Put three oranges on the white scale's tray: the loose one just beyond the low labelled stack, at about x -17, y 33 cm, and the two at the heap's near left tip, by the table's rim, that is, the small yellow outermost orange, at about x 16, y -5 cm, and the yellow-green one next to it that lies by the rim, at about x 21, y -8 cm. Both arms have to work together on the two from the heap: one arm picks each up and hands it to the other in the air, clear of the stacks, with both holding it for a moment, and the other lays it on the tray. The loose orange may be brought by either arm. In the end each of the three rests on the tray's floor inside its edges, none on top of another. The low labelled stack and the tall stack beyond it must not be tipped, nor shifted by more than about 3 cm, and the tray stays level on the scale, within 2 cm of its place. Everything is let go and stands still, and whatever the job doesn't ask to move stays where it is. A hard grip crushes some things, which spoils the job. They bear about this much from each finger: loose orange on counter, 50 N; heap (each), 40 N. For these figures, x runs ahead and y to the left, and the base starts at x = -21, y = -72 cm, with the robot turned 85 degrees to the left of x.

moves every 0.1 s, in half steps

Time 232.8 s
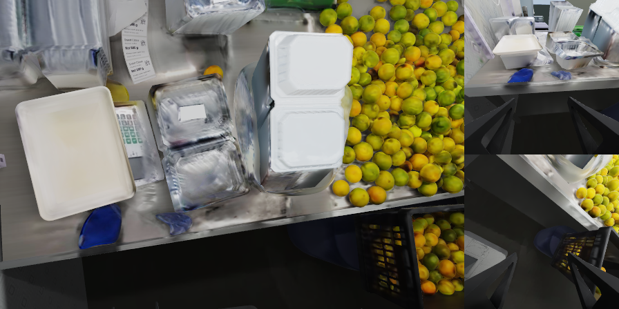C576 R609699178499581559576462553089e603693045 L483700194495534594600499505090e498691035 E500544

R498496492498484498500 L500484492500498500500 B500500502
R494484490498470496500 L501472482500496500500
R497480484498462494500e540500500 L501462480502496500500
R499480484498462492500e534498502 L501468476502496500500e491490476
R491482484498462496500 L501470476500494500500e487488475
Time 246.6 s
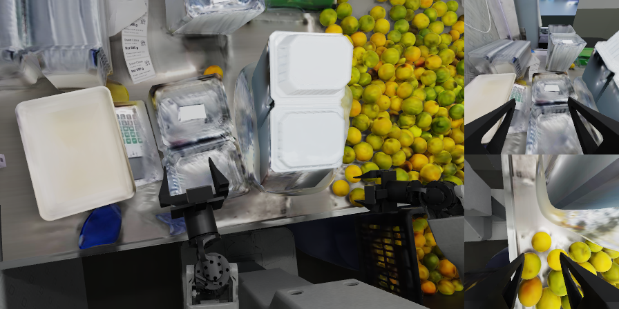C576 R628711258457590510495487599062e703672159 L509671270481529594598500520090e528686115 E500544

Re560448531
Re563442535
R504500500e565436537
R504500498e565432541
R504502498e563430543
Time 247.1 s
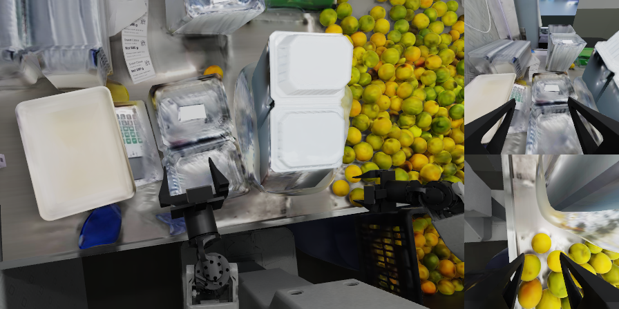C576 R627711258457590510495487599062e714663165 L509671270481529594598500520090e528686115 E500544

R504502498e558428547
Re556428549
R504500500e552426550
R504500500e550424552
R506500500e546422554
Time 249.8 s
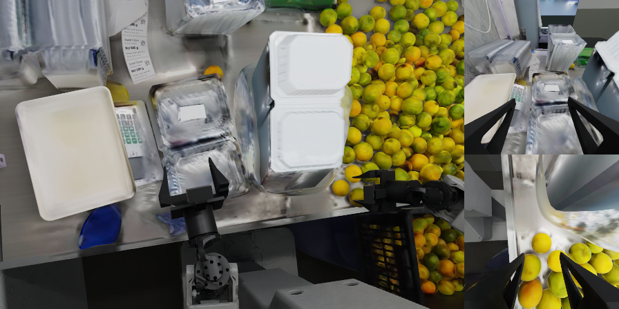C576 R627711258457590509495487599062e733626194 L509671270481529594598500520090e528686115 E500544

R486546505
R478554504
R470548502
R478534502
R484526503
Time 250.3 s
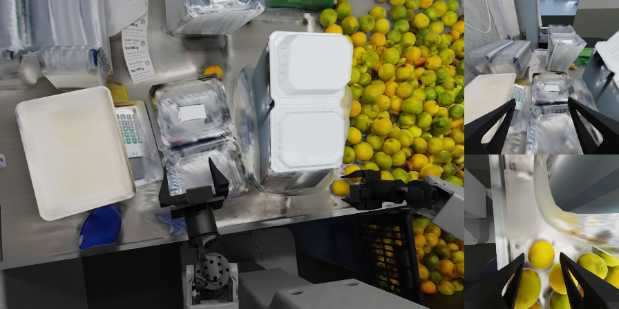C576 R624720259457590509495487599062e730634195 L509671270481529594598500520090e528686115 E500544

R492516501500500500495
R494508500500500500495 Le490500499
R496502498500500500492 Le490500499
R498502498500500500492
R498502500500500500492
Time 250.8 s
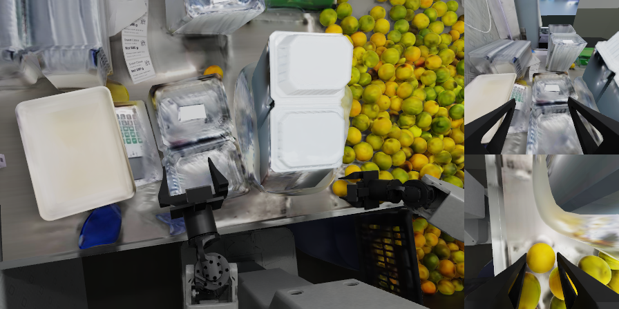C576 R623722260457590510495487599051e729636195 L509671270481529594598500520090e527686115 E500544

R498502500500500500492
R498502498500500500492
R500502500500500500492
R500500500500500500493
R500500500500500500495
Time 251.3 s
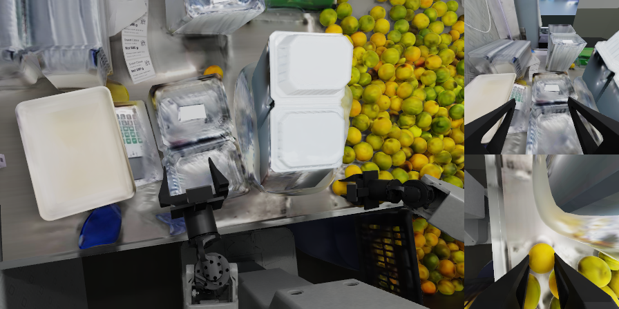C576 R623722260457590510495487599038e729636195 L509671270481529594598500520090e526686115 E500544

hold
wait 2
R508472497500500500506 L504500500501500508500
R517444493 L510498499503502514500
R525428490500500502500 L512498497505506518500
R517424493500498504500 L508502495502506520500
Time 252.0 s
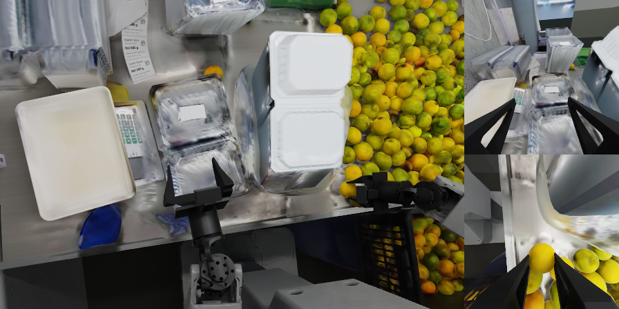C576 R625713258456589509496488599038e732629194 L511669270481524595598508518090e523685114 E500544

R501426492499498508500 L508504495502506522500
R489428489499496510500 L510502497503506518500
R479430488499496512500 L510500497503506518500
R475430490499496512500 L510500497503504518500
R469428489499494514500 L510500495502506520500
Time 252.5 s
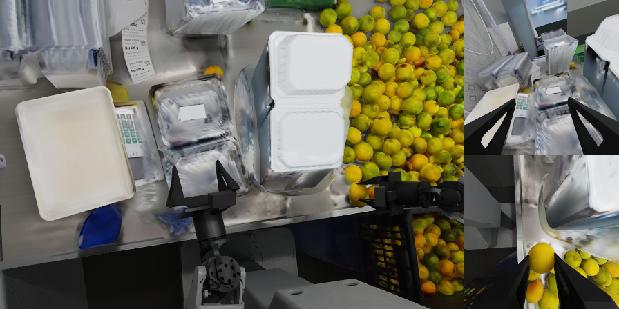C576 R621697256447585507495489599038e735619194 L514669269481519596596524514090e514683111 E500544

R481454492499496510500 L506502496501504512500
R478456494499496510500 L506502496501504512495
R469446491497496512500 L508500497503504514495
R459434491497496516500 L510500497505506518500
R472454494499496510500 L504502496501504512500
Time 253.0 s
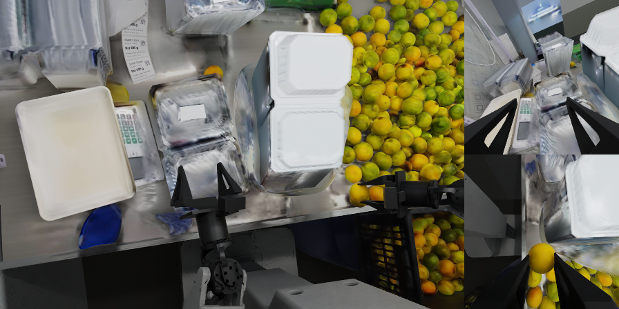C576 R613684255438579504494490599038e735617195 L516668269483514597593535511084e508682110 E500544

R468462497499496510500 L506502496501504514500
R452456500497496512500 L510500497503504518500
R444452499497496516500 L512500497503504518500
R433458507499496516500 L508502497503506518500
R431468510497496514500 L510500497504506520500e456488502
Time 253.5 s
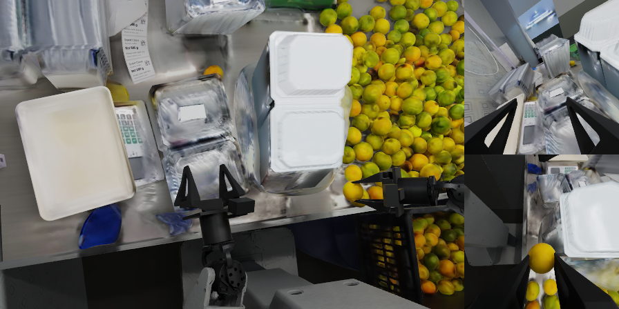C576 R604676255432574502493491599038e733623198 L518668268484510598588546510084e502680110 E500544

R427470512497496514500 L510500497502506520500
R424478518497496514500 L512502497503506518495
R426486522497496512500 L510498497505506518495
R422488526497498514500 L510500497503506518500
R445488514499498510500 L504500498501504512500
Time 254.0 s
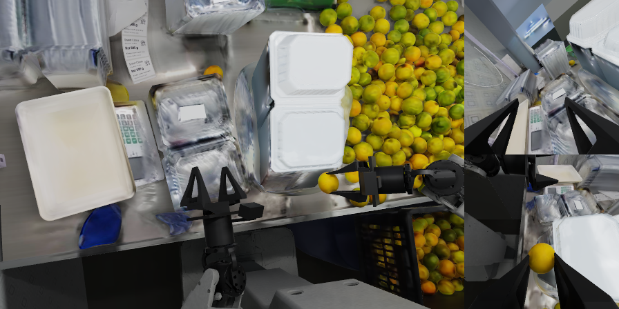C576 R587672260425566498491493599038e722644208 L521667268488505599580560507079e493678111 E500544

R447490514499498510500 L506500498501502512500
R442494521497498508500 L508500499503504516500
R426490526497498512500 L510500499503506518500
R443488513497496510500 L504500498503504514500
R447488514497496508500 L506498498503502512500
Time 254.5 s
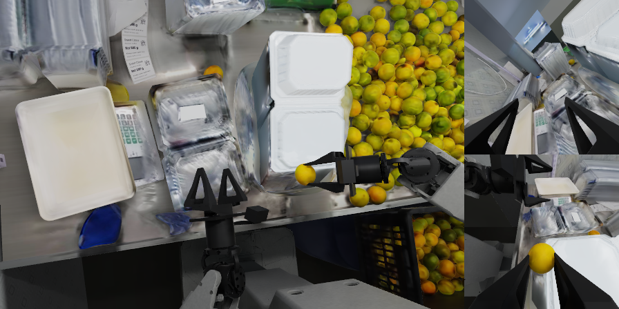C576 R573671264420560496491494599038e710656216 L522667267491502600573569506079e488676112 E500544

R440492519497498508500e452530542 L510500499503504514500
R425490528497498512500e440536547 L510500499503506518500e461490513
R446488518499498510500 L504498500503504514500e467492513
R446488518499498510500 L506498500503504514495
R440492519497498510500 L508498499503504516495
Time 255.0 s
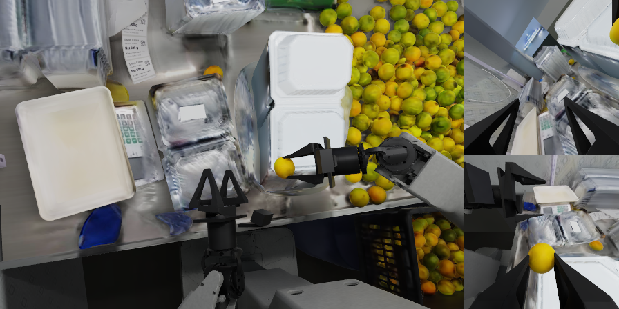C576 R559670269417555494490496599038e699663224 L525667266494498600563577505076e481674114 E500544

R426488526497498512500 L510498499503504518500
R443488511497496508500 L506498500503502512500
R447488514497498508500e457510533 L506498500503502512500
R440490521497498510500e451510534 L508498501503504516500
R433488531499500512500 L508498499503506518500
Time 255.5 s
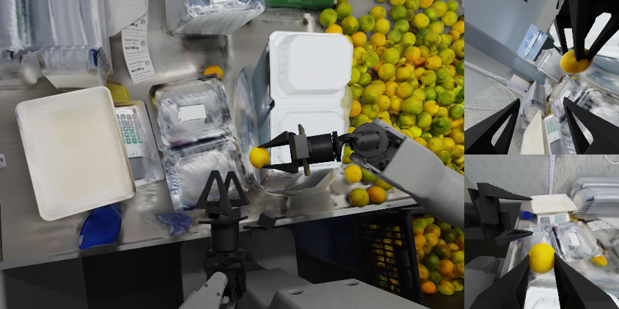C576 R546669273414550491489499599038e688668231 L527666266497495600555584506074e477673115 E500544

R444488518499498510500 L504500500503504514500
R455492508497498508500 L506502500501502510500
R461492509500498506500 L506500500501502510500
R465494513500498506500 L504498500501502510500
R467490509 L502498502501502508500
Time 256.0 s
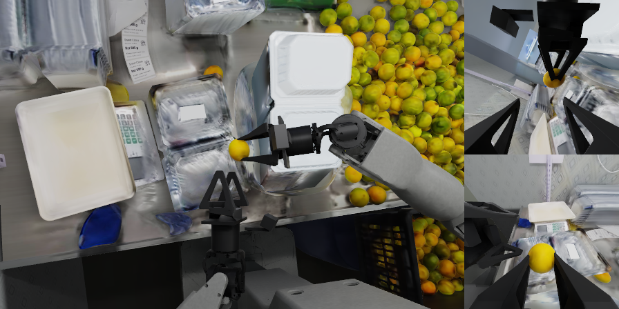C576 R534668277411544490488499599038e677672235 L529666265500493600546589506074e473671117 E500544

R473492506500498504500 L504500502502502506500
R480492504
R484496505498498504500 L502500500500502504500
R484496505 L502500500500502504500
R486496505e493494511 L502500500502502506500
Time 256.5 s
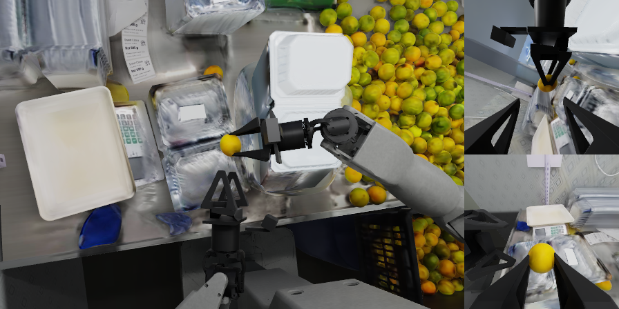C576 R530668279410542490488499599038e673673237 L529666265502493600543590506074e471671118 E500544

R484494503500498504500e493494513
R490492503
R496496504
R500496500
R500494500
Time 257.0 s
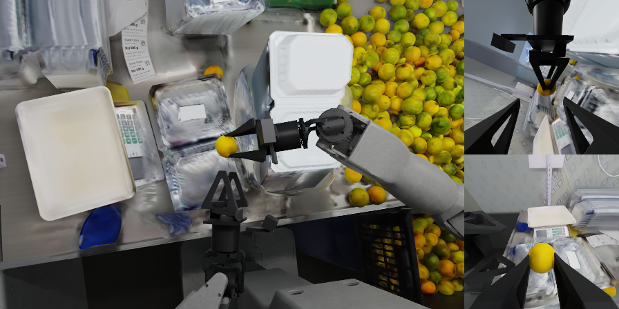C576 R528668278410541488487500599038e672672238 L530666265503492600542591506074e471671119 E500544

R500496500
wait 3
L498508528
L498514548
L495512558
L497502536
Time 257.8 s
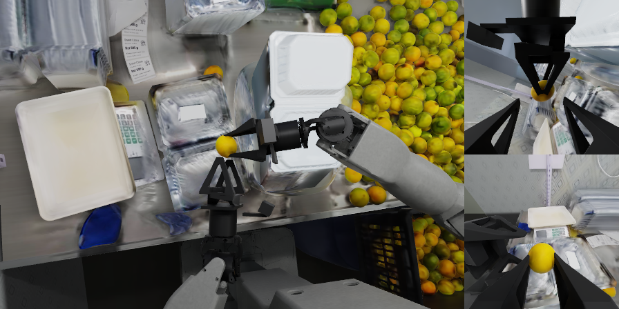C576 R528668278410541488487500599038e672672238 L528668273502492600540592506074e471675125 E500544

L502498526
L504500526
L504502526
L500496526
L500496520
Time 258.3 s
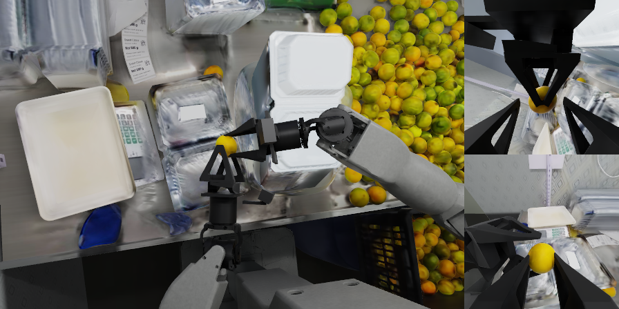C576 R528668278410541488487500599038e672672238 L528668279503492600540591507074e473678130 E500544

L503502516
L503502514
L503500516
L501500516
L501498510500500500495
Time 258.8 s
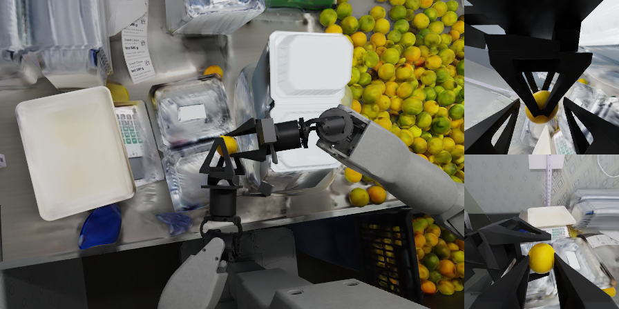C576 R528668278410541488487500599038e672672238 L528668282503492600540591507073e473680133 E500544

L502500502498500500495
L504502498498500500492
L502502498500500498492
L502500500500500498492
L502498500500500498492
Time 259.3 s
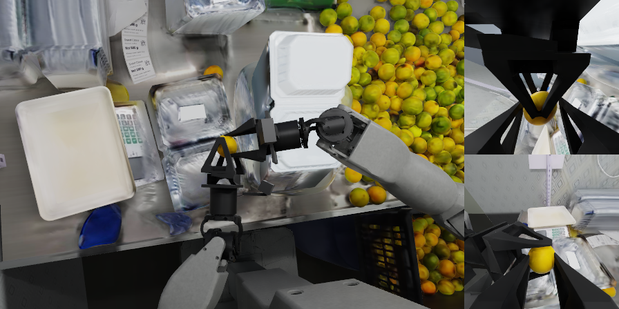C576 R528668278410541488487500599038e672672238 L529668283503493600540592506058e474681134 E500544

L502498500500500500492
L500500500500500500492
L500500500500500500492
L500500500500500500492
L500500500500500500492
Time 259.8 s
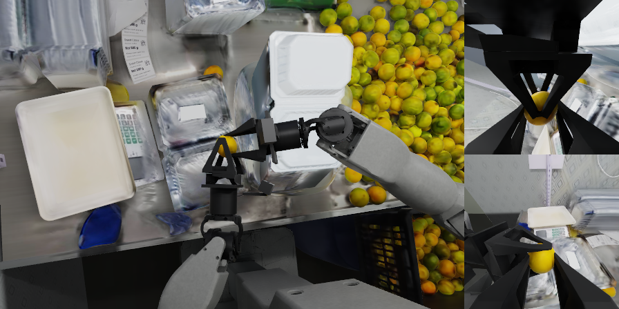C576 R528668278410541488487500599038e672672238 L529668283502492600540591506042e474681134 E500544

L500502500500500500492
L500502500500500500495
hold
hold
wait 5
R500500500500500500523
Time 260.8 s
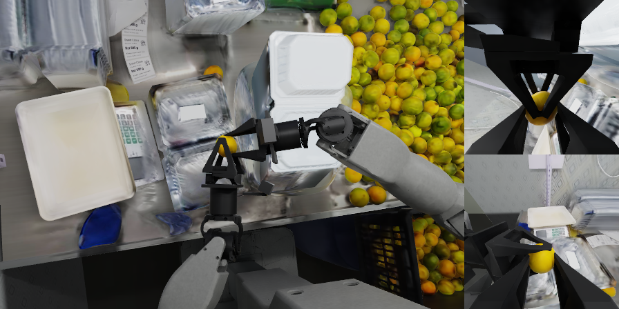C576 R528668278410541488487500599041e672672238 L529668283502492600540591506038e474681134 E500544

R500500500500500500523
R500500500500500500515
hold
hold
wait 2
R528494498500500498500 L472502496498498496495
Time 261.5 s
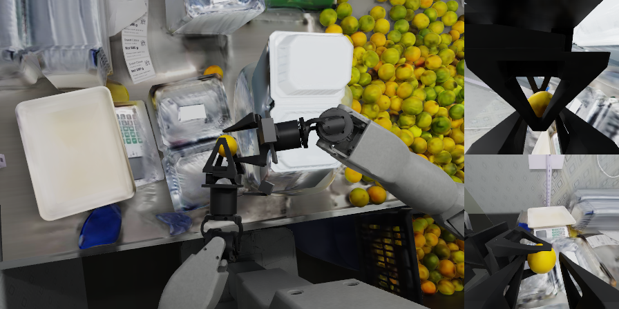C576 R528667278409541488487500599059e673672238 L529668283503493600541591506038e474680133 E500544

R558486497500500496500 L444506493497498492506
R574484498502502494500 L431510490496496494500
R579498494503502490500 L439512489495496490500
R576506480501500490500 L443514491493494483500
R574508474501500490500 L442510493493492483500
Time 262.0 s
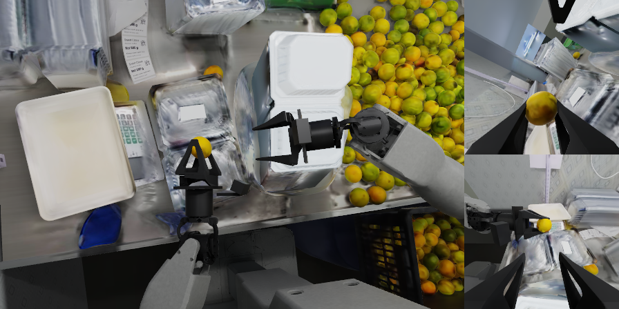C576 R542662279411544491488497599059e684667236 L515671282499497600549587503038e472677128 E500544

R575516472501500488500 L448510494493492481500
R575518470501500486500 L450512494492490479500
R575516470503500486500 L448512494492490477500
R576514472503500486506e573450470 L448512494492490477500
R577516470503500486506e573446468 L448512494492490479500
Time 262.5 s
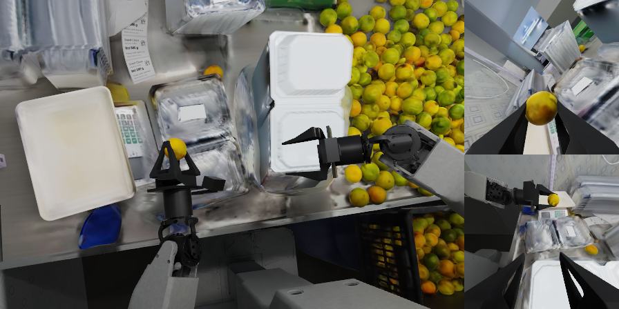C576 R559665272415553492488496599061e700659228 L502673281491504600564577503038e475676123 E500544

R578516472503500484500 L450512494492492479500
R577514470503500486500 L448512496492492477500
R577514470503500486500 L448510496492490477500
R577518468501500486500 L448512496492490477500
R577518468501500486500 L448514496492490477500
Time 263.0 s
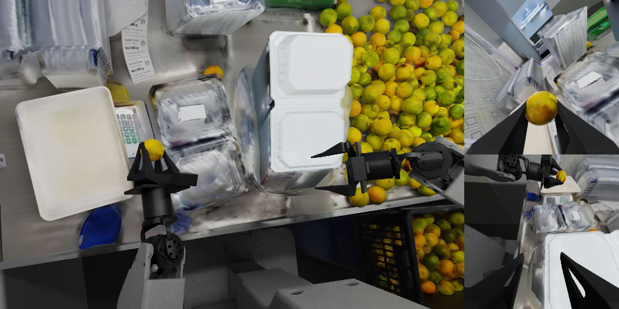C576 R579668264422563494488495599064e717644218 L489676280486514598579561503038e480677120 E500544

R577516470503500486500 L446514496492490479500
R579516468503500484500 L446516496490490479500
R579518470503500484505 L444516495490490477500
R577520470501500484505 L444514495492488477500
R575520472501500486500 L446514496492490479500
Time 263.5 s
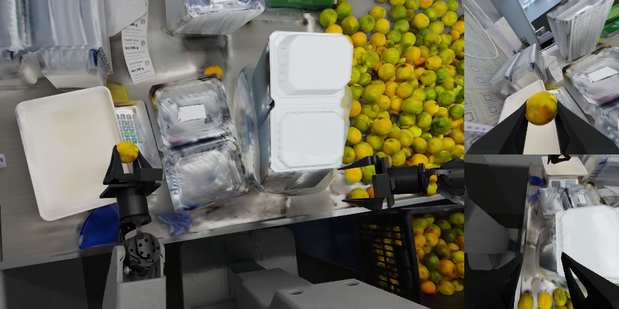C576 R594671259429570496487493599067e728630208 L477679279482524595589546505038e484679119 E500544

R574526476501500484500 L446514496490490477500
R574534480501498482500 L442512499492490477500
R568534481501498482500 L446508500494490479500
R561540485499498484500 L450510500492490479500
R561548487497498482500 L446510500492490477500
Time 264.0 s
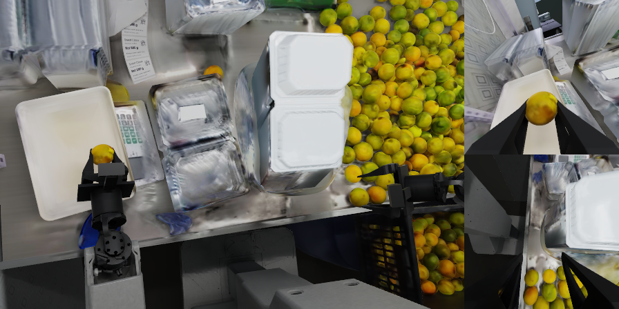C576 R610677255438579498485492599068e735617200 L465683278481536591596528509038e487682121 E500544

R559550489497498482500 L446508502494490477500
R559554495499498482500 L448512500494490479500
R558558497498498480500 L452514500492492479500
R556562499498498480500 L450514500492492479500
R552560498497498482500 L450520502493492483500
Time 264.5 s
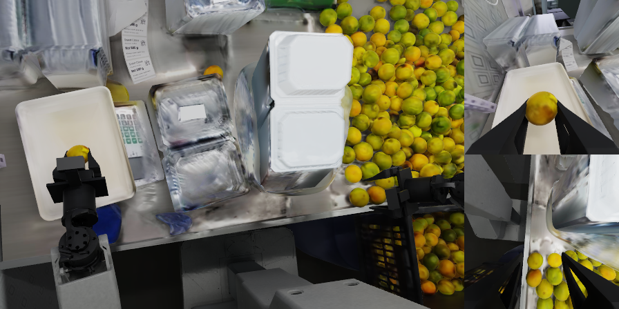C576 R623690254451587496482494598068e736614197 L452687278482546587598510515038e488685127 E500544

R554560498497498482500 L454526504495492486500
R550556496497496482500 L460530503495494486500
R534538497497498488500 L472518502497496490500e483496509
R526530496497500492500 L480518504e478492502
R524530496499498492500 L484524505
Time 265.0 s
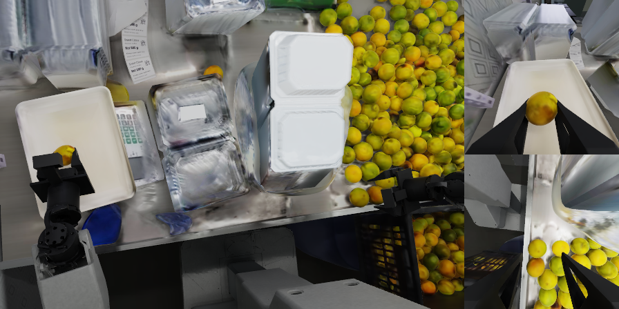C576 R634701255463593495480497598068e736614196 L444693278483550585598500519038e486686130 E500544

R526530496499498490500 L482524505500498502500
R521526494497498492500 L488526503
R514520497496500494500 L492518503e484492499
R512518497 L490512503498500500500e478490498
R512516495498500496500 L492510503
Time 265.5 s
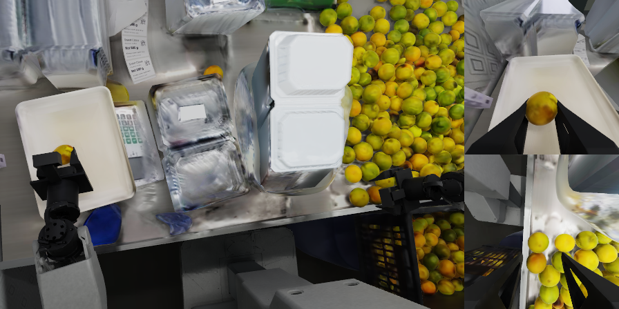C576 R639706255468595494479499598068e736615196 L442699279483551585598500520038e484685130 E500544

R512516495498498494500 L490510501
R512516497 L490512501
R510516497 L492510501
R506512496 L494504502
R502506496
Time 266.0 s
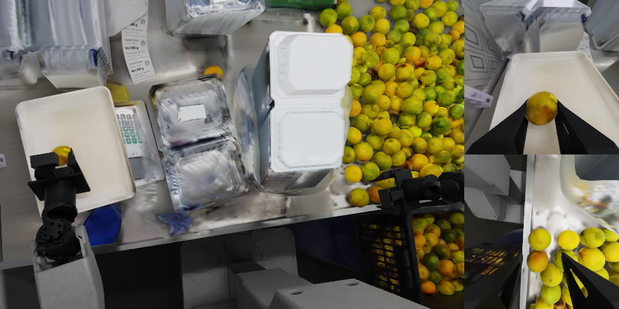C576 R641708255471595493479500598068e736616196 L440701279482551584598500521038e484684131 E500544

R500504496
R502504496
R502504496
R500502496
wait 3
R491526493
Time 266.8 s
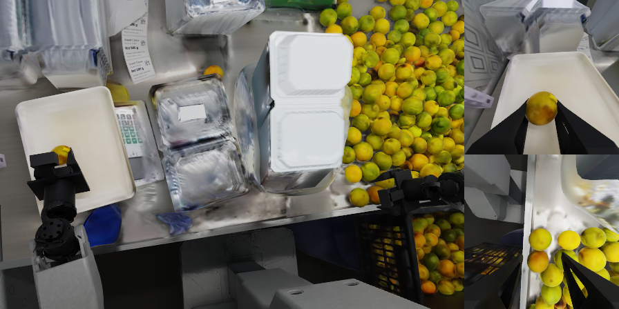C576 R641709254471595493478500598068e735617196 L440701279482551584598500520038e483684131 E500544

R481548488
R475558486 L500500500500500498514
R477552490 L500500500500500498507
R486538499 L500502500500500500525
R490530501 L502502500500500500520
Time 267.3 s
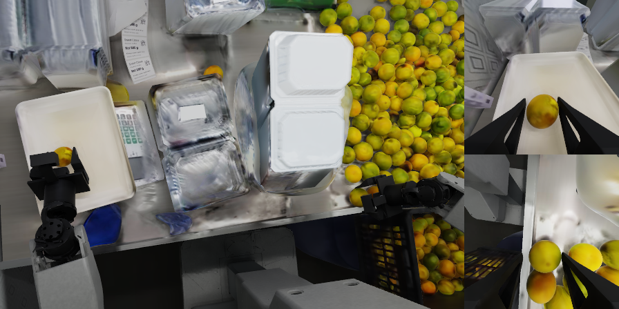C576 R637720251471595492478502597068e733624197 L440701279483551584598500520054e483684131 E500544

R496514502500500498495 L500500500500500500513e490494495
R498506504502500498495 Le490494497
R500500502500500500492
R500498502500500500492 L500504498
R500498502500502500492 L500504498
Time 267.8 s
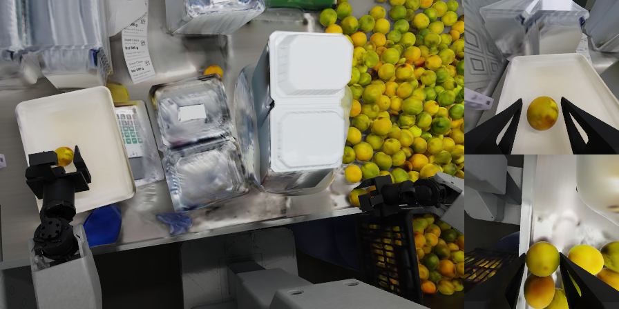C576 R637722252471596493478501597056e732626198 L440700280483551585598500520066e482684131 E500544

R500498502500502500492
R500500502500500500492
R500500502500500500492
R500500500500500500494
R500500500500500500495
